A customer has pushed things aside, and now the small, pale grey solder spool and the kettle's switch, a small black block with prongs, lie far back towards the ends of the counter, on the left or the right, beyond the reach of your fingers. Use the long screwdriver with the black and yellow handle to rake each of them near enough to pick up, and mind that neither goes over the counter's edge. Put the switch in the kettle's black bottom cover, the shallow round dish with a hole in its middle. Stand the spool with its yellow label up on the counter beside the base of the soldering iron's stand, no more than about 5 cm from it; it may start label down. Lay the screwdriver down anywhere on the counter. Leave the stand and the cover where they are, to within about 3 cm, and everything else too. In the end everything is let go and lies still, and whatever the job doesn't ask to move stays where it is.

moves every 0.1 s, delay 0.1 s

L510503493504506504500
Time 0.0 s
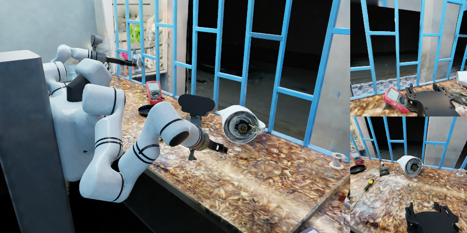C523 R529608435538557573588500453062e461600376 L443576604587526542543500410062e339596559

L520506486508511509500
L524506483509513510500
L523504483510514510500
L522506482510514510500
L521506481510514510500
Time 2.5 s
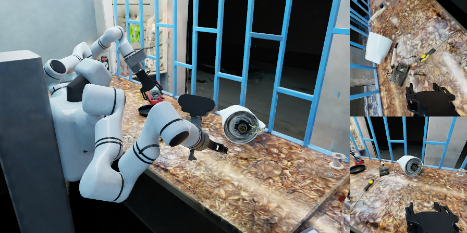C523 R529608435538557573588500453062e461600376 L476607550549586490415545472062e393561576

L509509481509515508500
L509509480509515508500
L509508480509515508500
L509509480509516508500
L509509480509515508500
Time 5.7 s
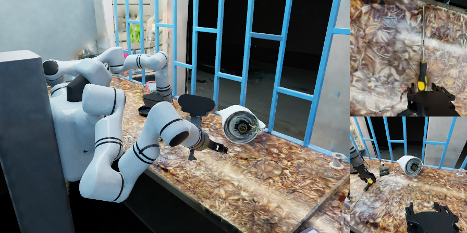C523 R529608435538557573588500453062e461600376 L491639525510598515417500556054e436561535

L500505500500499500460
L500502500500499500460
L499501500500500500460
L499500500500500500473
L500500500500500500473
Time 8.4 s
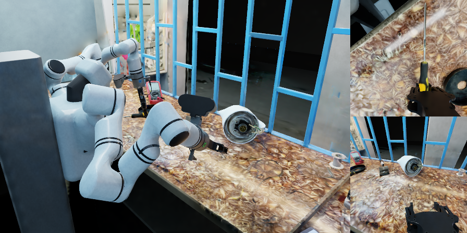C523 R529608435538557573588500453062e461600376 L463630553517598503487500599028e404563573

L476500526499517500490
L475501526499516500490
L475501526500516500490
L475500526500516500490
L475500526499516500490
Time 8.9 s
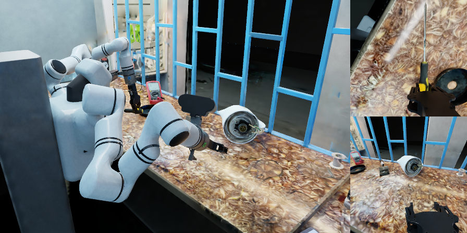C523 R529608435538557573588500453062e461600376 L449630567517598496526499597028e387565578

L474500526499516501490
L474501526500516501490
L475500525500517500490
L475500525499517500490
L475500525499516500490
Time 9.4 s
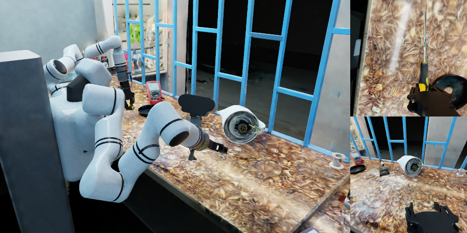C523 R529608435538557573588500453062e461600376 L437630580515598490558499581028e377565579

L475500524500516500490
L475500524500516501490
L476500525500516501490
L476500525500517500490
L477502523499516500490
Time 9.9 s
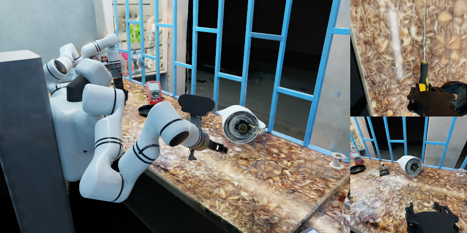C523 R529608435538557573588500453062e461600376 L424630592510598486583499556028e373564579

L480505520499512501490
L488504513500507501490
L495509505
L498513502500502500490
L498515501e496503500
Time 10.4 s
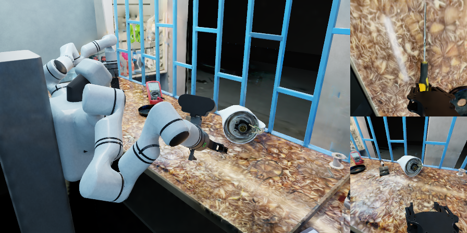C523 R529608435538557573588500453062e461600376 L417632599507598484591500542028e373563579

L499512501e497501500
L499508502
L499508502500501500490
L499509500
L499509501
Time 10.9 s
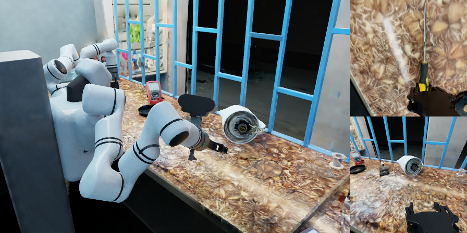C523 R529608435538557573588500453062e461600376 L417638600507598484592500540028e372565579

L499508501500501500490
L499505501
L500503500500500500516
L500502500500500500516
L500502500500500500514
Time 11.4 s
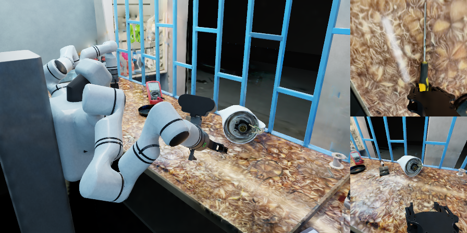C523 R529608435538557573588500453062e461600376 L416640600507598484592500539034e372566579

hold
hold
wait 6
L500500501507500503500
L500500501515500506500
L500498501518502507500
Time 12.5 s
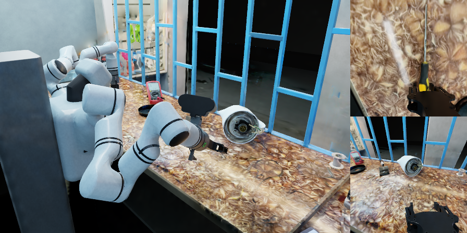C523 R529608435538557573588500453062e461600376 L416641600504599491591500541043e371566579

L498498502518502508500
L500498502518502507500
L502498501518502507500
L502498501517502508500
L503498500517503508500
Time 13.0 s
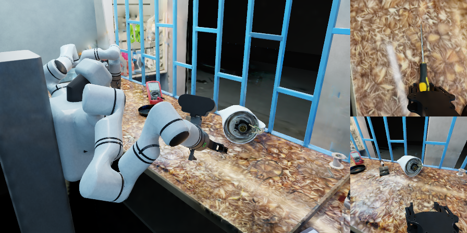C523 R529608435538557573588500453062e461600376 L415641601489597523591500541043e373565579

L503498500517502507500
L503498499517502507500
L503498499517502507500
L504498498517502508500
L504499498511502506500e528497494
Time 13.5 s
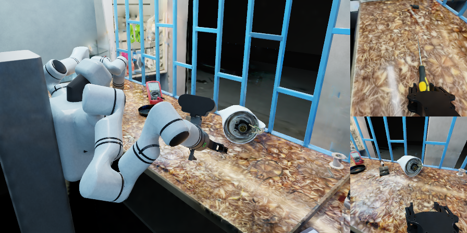C523 R529608435538557573588500453062e461600376 L415640602477582552591500541043e385567578

L505500497506502503500e517490496
L504497500503501500460
L503498500500501499460
L501499500500500500471
L500499500500499500473
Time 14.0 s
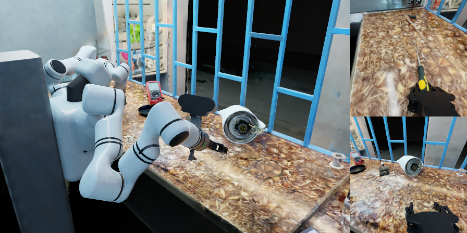C523 R529608435538557573588500453062e461600376 L416640602475577559592500539028e393566577

L500499500500500500473
L500499500500500500473
L500479500
L500458500
L501467503
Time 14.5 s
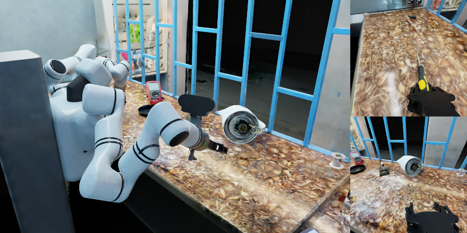C523 R529608435538557573588500453062e461600376 L416635601474577558592501539028e393564577

L500488503e499485499
Le499491499
L501498501
hold
hold
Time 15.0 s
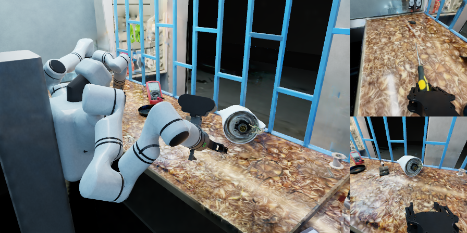C523 R529608435538557573588500453062e461600376 L416629602474577559592500540028e391558576

hold
L490499511500502504490
L480498523500505508490
L474497529501505509490
L474497529501505509490e479486501
L474497528500505509490e481486500
L475496528500505509490
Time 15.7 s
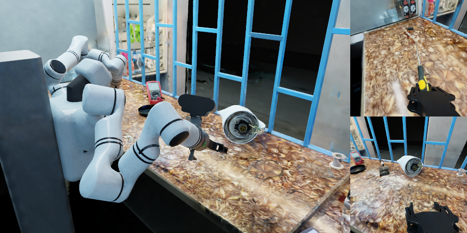C523 R529608435538557573588500453062e461600376 L406628613470573562594515529028e384555577

L474497529501505509490
L474498528500505509490
L474497528500505509490
L473497529500505509490
L473498529500505510490
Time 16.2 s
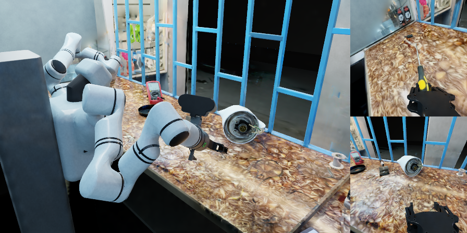C523 R529608435538557573588500453062e461600376 L394627627465567565593532518028e375551577

L473497528501504510490
L475497528500505509490
L475497528499505509490
L473495529500505509490
L474495528500505509490
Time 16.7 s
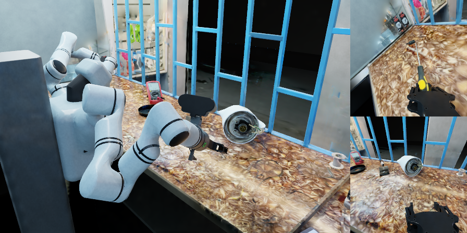C523 R529608435538557573588500453062e461600376 L382626641461561568587548507028e368550577

L474495528500505509490
L474495529500506509490
L474495529500506509490
L473494528500505508490
L474494528499505508490
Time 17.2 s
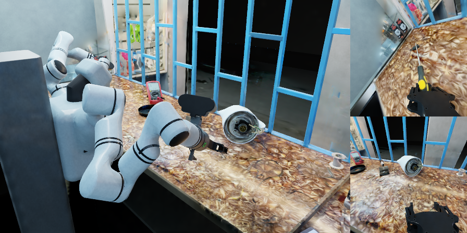C523 R529608435538557573588500453062e461600376 L371624654459556572579561497028e363549576

L473494528499505509490
L474495528500505509490e488508499
L474497528499506509490e488510499
L471501526499506509490
L472500526499505508490
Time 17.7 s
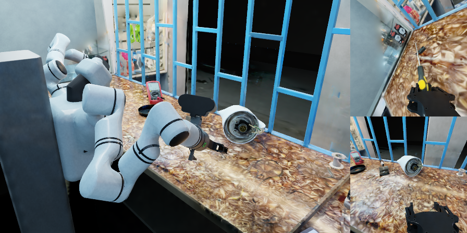C523 R529608435538557573588500453062e461600376 L357622670459550576565574486028e358552575

L474500526499506509490
L474502526499506508490
L473505526498506509490
L475504524499505508490
L484504514500503504490e495514500
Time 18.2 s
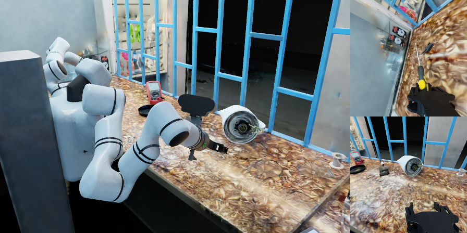C523 R529608435538557573588500453062e461600376 L344622683460546580550583477028e356556575

L487504511499503504490e494513500
L486505512499503505490
L485504511499502503490
L491504509499503503490
L491502507
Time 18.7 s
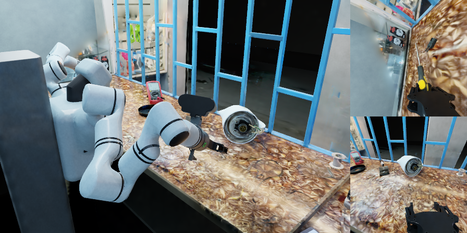C523 R529608435538557573588500453062e461600376 L338624690462544581543586473028e355562576

L493503506500502502490
L494502505500502502490
L494502505
L494501505499501502490
L495502505
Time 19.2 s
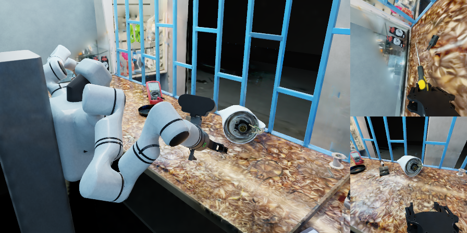C523 R529608435538557573588500453062e461600376 L335624692462543582539588472028e355564576

L498501503
hold
hold
hold
L505510499500502501490
L508520498499503501490
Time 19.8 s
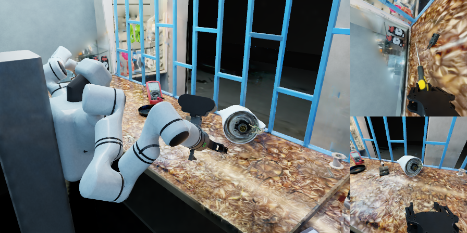C523 R529608435538557573588500453062e461600376 L333625694462543582538588472028e356566576

L508523497498503501490
L504517498
L507509497499504500490
L514506494498507498490
L518501492497510497490
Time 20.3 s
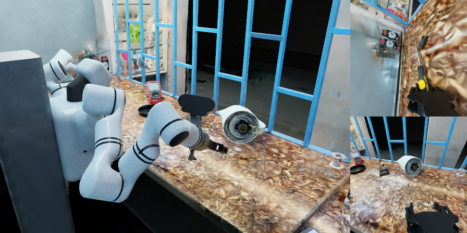C523 R529608435538557573588500453062e461600376 L338633692468545584536587467028e355569576

L520499492497512497490
L521499491498514497490
L519499491498514497490
L515500489497514497490
L515499490496514496490
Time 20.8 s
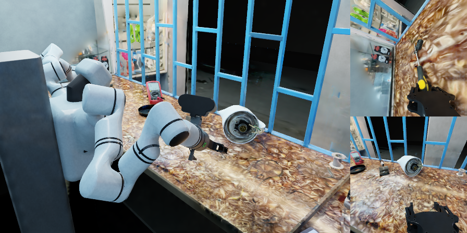C523 R529608435538557573588500453062e461600376 L349634688488549586533584457028e347562572

L513500488495515496490
L513498488495516496490
L511499487495515497490
L510498486495515497490
L511499483495514496490
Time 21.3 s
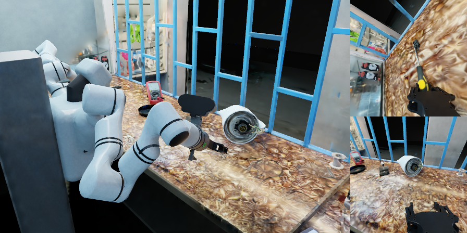C523 R529608435538557573588500453062e461600376 L358634681519557580524576440029e342557569

L510499481495512497490
L509500480494510498490
L509499480494509498490
L509498480495508498490
L508499478495507498490
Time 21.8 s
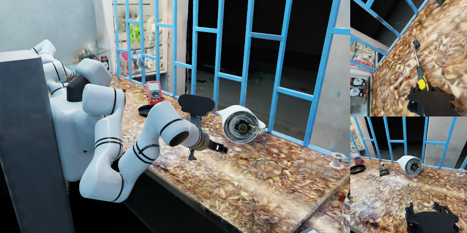C523 R529608435538557573588500453062e461600376 L365635671537564568515568428029e340555567

L505500478496505499490
L506500478496504499490
L507499477495504498490
L506499477495504499490
L505499478496502499490
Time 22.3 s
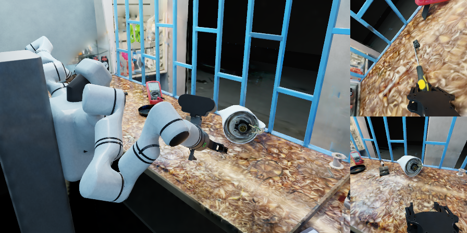C523 R529608435538557573588500453062e461600376 L369635659545568558510561421029e339550565

L505500478496501499490
L504499478496501499490
L504499478496501499490
L504499477496501499490
L505499477497501499490
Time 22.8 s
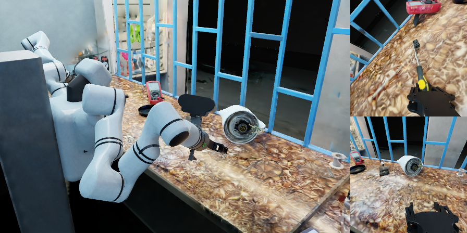C523 R529608435538557573588500453062e461600376 L372636647548571551509554416029e338544562

L504499478497500500490
L503499478496499500490
L503498478496500500490e496488489
L503499477497500499490e496489489
L498503476496499500490
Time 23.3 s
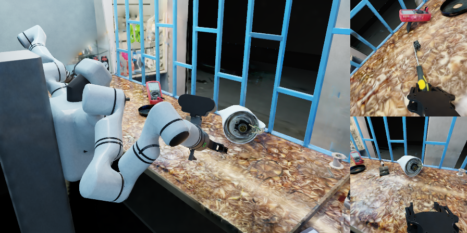C523 R529608435538557573588500453062e461600376 L375635635550573546509549413029e337537557

L500502476495498500490
L504499478497499500490
L503499478497499500490
L500499488
L499498499
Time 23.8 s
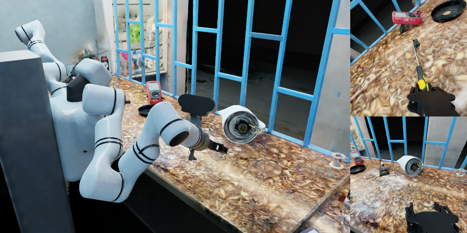C523 R529608435538557573588500453062e461600376 L377636624550576542511543410029e338532554

L499480506
L499463510
L499472509
L499490504
hold
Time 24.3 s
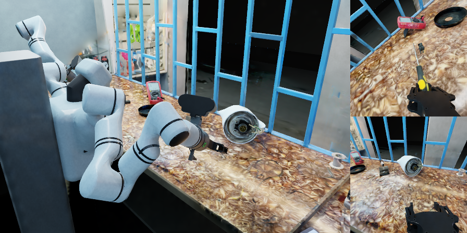C523 R529608435538557573588500453062e461600376 L376627626549576542511542410029e342526551

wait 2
L514481497499497498490
L529463493498493496490
L539455492499492495490
L538457491499492496490
L541462489499492496490
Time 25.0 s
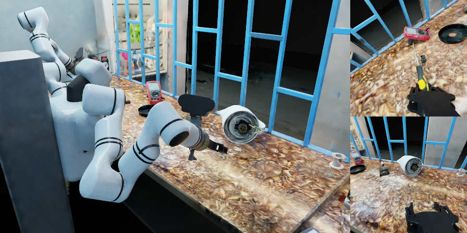C523 R529608435538557573588500453062e461600376 L388614623550574545524538410029e349517545

L545467489499492496490
L541478489499494497490
L533487491499495498490
L530491492498494498490
L518495496499496499490
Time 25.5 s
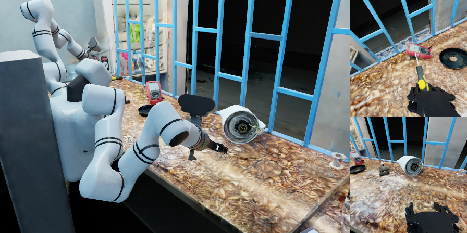C523 R529608435538557573588500453062e461600376 L409601618550572548538532413029e360508535

L518499495500496500490
L527501494499494498490
L534501489498495498490
L516502496499496500490
L517505495499497500490e508499502
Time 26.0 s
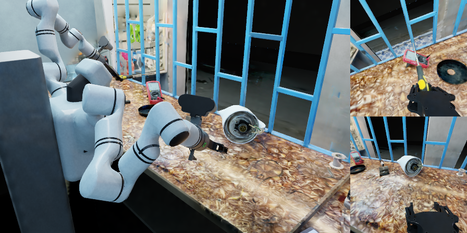C523 R529608435538557573588500453062e461600376 L423600614549572550545528416029e367506533

L526506494499494498490
L532507490499495498490
L515507496499496500490
L515508496498496500490
L525509493498494498490
